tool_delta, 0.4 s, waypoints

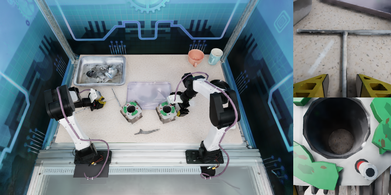R 161 893 448, -47 87 -17, -33 1 95, 93. L -294 948 526, 79 50 37, 43 0 -90, 34. Camera 960, -1 86 50, 100 1 0

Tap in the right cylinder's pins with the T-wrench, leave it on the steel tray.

R500500500500500500496 L500500500500500500499
